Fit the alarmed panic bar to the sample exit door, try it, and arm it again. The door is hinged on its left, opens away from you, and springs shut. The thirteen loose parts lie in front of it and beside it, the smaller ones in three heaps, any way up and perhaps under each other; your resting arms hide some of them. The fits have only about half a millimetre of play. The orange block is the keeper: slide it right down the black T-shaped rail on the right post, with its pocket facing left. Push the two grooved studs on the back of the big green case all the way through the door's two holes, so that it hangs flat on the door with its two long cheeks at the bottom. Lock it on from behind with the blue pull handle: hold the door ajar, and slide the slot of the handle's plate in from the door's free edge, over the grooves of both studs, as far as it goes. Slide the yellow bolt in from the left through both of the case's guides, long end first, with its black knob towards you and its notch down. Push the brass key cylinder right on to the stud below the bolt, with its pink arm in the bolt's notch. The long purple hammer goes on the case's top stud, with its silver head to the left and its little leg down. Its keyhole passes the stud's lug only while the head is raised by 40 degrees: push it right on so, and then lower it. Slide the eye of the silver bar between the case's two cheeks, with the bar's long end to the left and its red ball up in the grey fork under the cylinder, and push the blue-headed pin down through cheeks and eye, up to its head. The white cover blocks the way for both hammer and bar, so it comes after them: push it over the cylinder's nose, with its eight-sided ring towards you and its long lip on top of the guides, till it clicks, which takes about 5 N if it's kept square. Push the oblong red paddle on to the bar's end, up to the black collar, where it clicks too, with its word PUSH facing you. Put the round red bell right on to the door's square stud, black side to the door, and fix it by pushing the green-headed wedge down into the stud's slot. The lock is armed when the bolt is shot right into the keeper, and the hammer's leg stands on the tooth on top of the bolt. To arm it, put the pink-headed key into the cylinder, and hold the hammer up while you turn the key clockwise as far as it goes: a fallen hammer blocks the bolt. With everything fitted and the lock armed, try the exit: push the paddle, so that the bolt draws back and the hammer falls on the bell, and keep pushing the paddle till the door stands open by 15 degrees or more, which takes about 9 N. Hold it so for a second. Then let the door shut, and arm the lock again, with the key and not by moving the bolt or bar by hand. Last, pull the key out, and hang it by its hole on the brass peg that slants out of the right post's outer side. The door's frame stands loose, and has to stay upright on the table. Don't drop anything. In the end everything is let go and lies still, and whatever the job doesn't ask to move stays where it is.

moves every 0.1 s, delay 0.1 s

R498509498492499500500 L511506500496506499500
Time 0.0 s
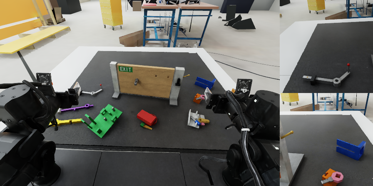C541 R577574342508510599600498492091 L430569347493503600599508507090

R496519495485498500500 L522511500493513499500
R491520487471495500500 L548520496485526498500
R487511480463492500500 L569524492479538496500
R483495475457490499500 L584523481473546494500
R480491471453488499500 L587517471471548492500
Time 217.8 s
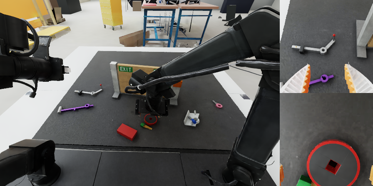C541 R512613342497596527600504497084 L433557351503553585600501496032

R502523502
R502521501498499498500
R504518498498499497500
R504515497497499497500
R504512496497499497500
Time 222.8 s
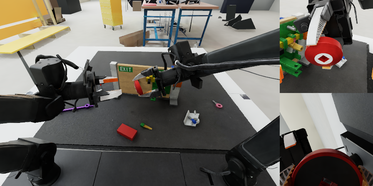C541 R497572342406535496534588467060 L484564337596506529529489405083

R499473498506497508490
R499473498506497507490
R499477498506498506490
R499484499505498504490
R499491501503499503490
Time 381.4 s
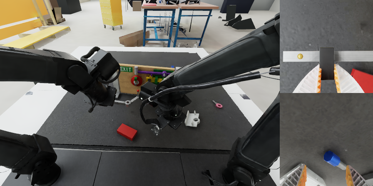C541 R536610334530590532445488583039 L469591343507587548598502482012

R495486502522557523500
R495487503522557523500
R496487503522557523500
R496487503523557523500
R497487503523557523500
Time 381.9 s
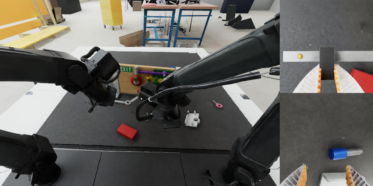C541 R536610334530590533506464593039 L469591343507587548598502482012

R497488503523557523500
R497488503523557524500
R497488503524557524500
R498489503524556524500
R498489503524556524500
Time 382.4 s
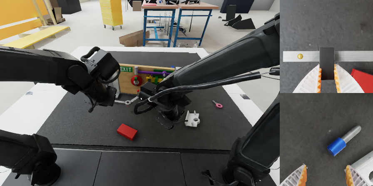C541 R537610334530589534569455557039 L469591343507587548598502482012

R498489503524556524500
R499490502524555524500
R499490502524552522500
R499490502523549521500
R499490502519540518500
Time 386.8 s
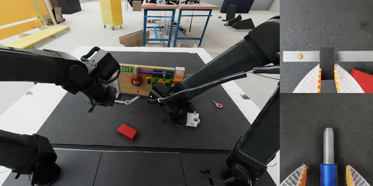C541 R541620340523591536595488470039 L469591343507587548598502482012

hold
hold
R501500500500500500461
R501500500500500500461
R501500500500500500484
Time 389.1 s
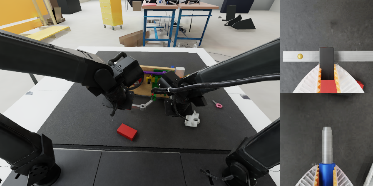C541 R542611344504591542599492507015 L488594341508588546598501480012

R488470532529443499490 L523493504503498500490
R489465530534445495490 L510494504503498500490
R491461528538447492490 L505494504503498500490
R488460524539450489490 L503495503503498501490
R485459520539451487490 L503495503503498501490
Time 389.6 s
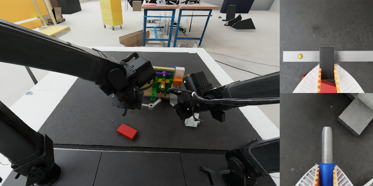C541 R546609349482580557581479554015 L493594341509588547598500480012

R476461516537451487490 L503495503503498501490
R470463513535451487490 L504495503503498501490
R467465510533454488490 L503496503
R468466508532457489490 L501497502
R474470506528466492490
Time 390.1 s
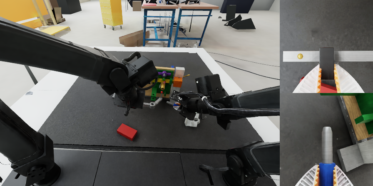C541 R541603351461566564538448577015 L494593342508587549598501482012

R479474505523473494490
R485480505516482498490
R489483505511489500490 L499501499
R491485505509494502490 L498502498
R492485505507496503490 L499501499
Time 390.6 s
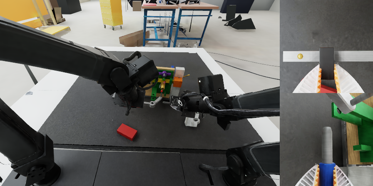C541 R538601351451561563514434574015 L494592342508586550598501483012

R492485505507496504490 L499501499
R492484506507496504490
R492484506506497504490
R492484506506497505490
R493486505505498504490
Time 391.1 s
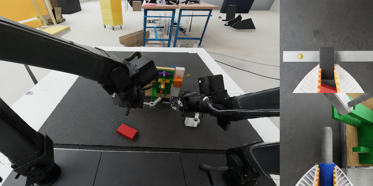C541 R537600351450559563512433573015 L494592342507587550598502482012

R494488505505498503490
R496491504503499502490
R498493503
R499496502
R499496502
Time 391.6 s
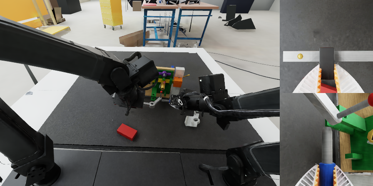C541 R536598352447556564513431571015 L494592342507587550598502482012

R500496502
R500496502
R500497502
R500498501
R500498502
R500498502
hold
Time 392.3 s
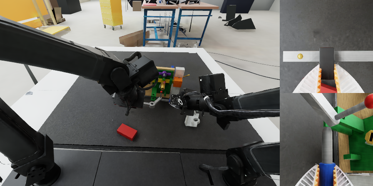C541 R536597352447555564513430570015 L494592342507587550598502482012

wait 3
L503501504501500498490
L506501509503500496490
L509506514505500495490
L512511518506501495490
L511516520507501495490
R497500497 L509519520507501495490
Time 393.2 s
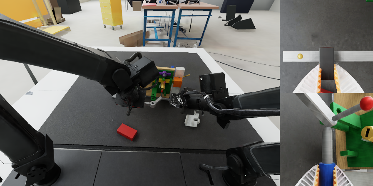C541 R537597353449555566514430570015 L496595345508585551598501483012

R497500497 L506520518506501496490
R498500498 L503521516505500498490
R499501498 L498519513503499500490
L495516510
L494511509502499501490
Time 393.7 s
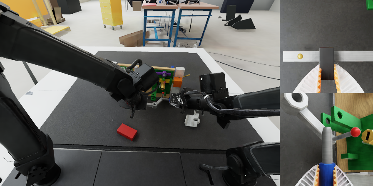C541 R536597352447555565514430570015 L498601349510584554598501482012

L493508509
R501502499 L494508507
R501502500 L494506506
R501502499 L495505505
R501502499 L495505504
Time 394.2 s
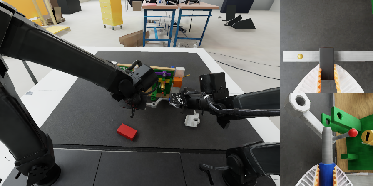C541 R536597352447555565514430570015 L497602351509583554598501482012

R501502500 L495505504
L496505503
R501502499 L496505502
R500502499 L496504501
L498502501
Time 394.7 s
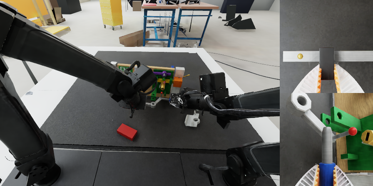C541 R536597352447555565514430570015 L496603352509583555598501482012

hold
R501502500
R501502500
R501502500
R501502500
R501502500
L498502499498500501490
L498503498496500501490
L498504499494500501490
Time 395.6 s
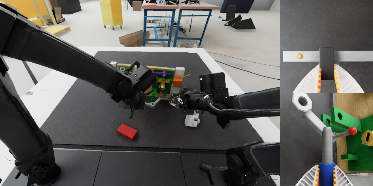C541 R536597352447555565514430570015 L496603352509583555598501483012

L499504500493500501490
L502502501492501501490
L506499502492501499490
L508495503493502498490
L507494504495501498490
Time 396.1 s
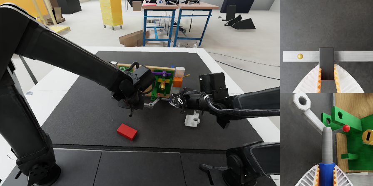C541 R536597352447555565514430570015 L495606354506585552599503484012

L506495504496501498490
L506495504497501498490
L505495503497501498490
L505495503497500498490
L505494503
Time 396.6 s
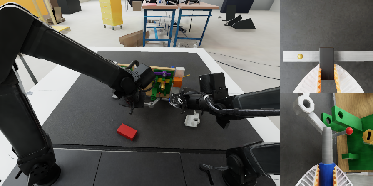C541 R536597352447555565514430570015 L495606355506586550599502483012

L505494502
L504494502
L504494501
L504495501
L502497499
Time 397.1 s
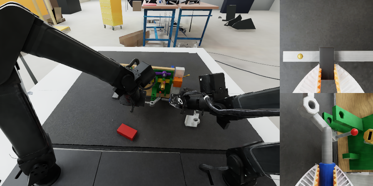C541 R536597352447555565513430571015 L496604356507586550599502483012

L501500497
L501502496
L502501497
L502500498
hold
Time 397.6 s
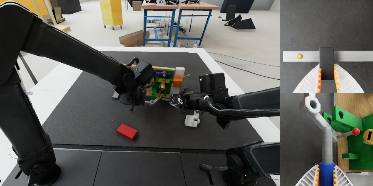C541 R536597352447555565514430570015 L496604356507587548599501484012

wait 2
L501500500
L501500501
L501499502
L502499503
L503499504
L503499505
L502500506
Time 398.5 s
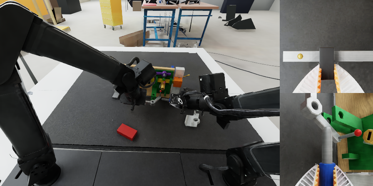C541 R536597352447555565514430570015 L497604356508587549599500484012

L502501507
L501501507
L500501508
L499501506
L498501505
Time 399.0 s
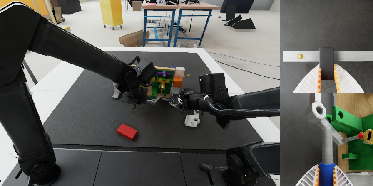C541 R536597352447555565514430570015 L498604358508587548599500485012

L499501504
L499501504
L499501504
L499500503
L500500503
L500499502
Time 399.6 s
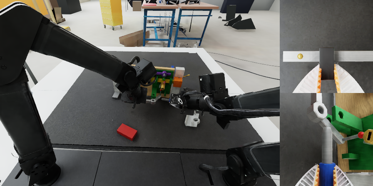C541 R536597352447555565514430570015 L497604359508587548599500485012

hold
hold
L501500501500500500508
hold
L501501502
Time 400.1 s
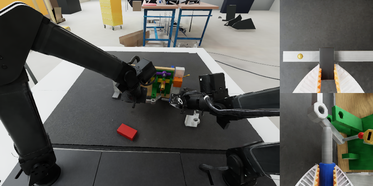C541 R536597352447555565514430570015 L497604359508587548599501484012

L500501503
L500501504
L501501505
L501500505
L501500504
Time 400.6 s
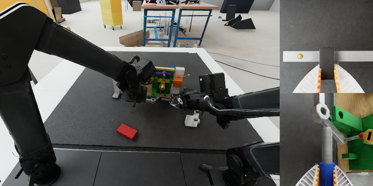C541 R536597352447555565514430570015 L497605361507587548599501484013

L501500505
L502500505
L502501505
L502501505
L502500506
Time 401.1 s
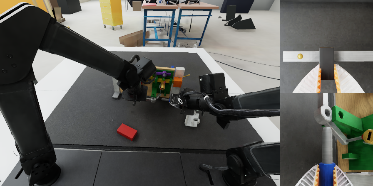C541 R536597352447555565514430570015 L498605362507587548599501484013

L502500507
L502500507
L501500507
L501500505
L501500504
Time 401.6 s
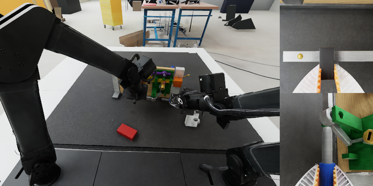C541 R536597352447555565514430570015 L498605365507587548599501484013

L501500502
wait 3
L501500501
hold
L501500502
L501500503
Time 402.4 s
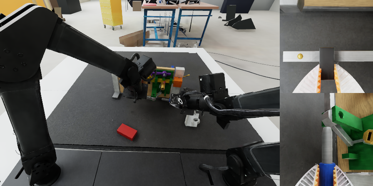C541 R536597352447555565514430570015 L498605366507587548599500484013

L501500504
L501500504
L500500502
L500500502
hold
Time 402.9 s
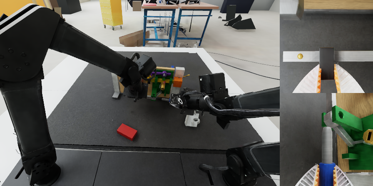C541 R536597352447555565514430570015 L499605367508587548599500484013

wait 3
L500500500500500500516
L500500498500500500516
L500501497500500500509
L499502496
L499502496
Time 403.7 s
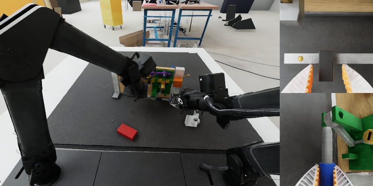C541 R536597352447555565514430570015 L499604367508587548599500484028

L499502496
L499502496
L499502496
L499502496
L499502496
L499502497
L498502497
L498502498
L498501498
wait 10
L498497496499500501532
